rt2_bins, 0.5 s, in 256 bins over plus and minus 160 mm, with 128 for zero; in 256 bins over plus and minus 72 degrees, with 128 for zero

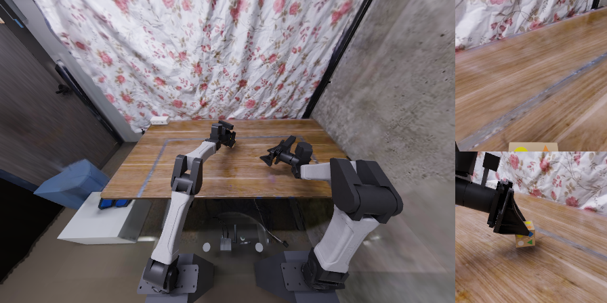R 496 -180 104, 70 70 -15, 71 -71 -2, 74. L 664 11 64, 74 -57 -37, -61 -79 0, 46. Camera 11 36 644, 69 0 -72, -2 -100 -1

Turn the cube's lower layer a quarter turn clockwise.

0 128 128 128 128 128 128 0 128 128 120 128 128 128 152
